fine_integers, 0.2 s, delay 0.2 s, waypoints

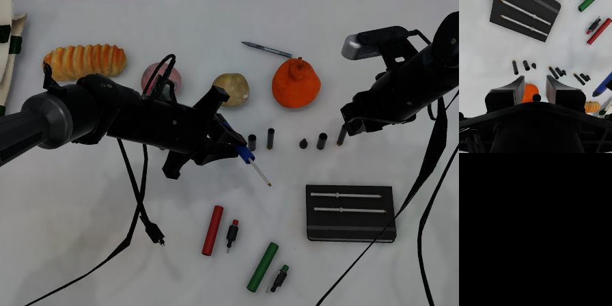R 370 -166 173, 9 32 -94, -36 89 27, 31. L 345 20 159, 12 -72 -68, -53 53 -66, 14. Camera -1 6 841, 44 2 -90, 0 -100 -3
37008,-16591,17310,-5271,29118,4526,3095,34510,2047,15866,8401,-26502,12066,1402

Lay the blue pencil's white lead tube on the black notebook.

35114,-14405,19386,-3785,28819,5729,3230,33900,1257,16809,7016,-26940,12842,0
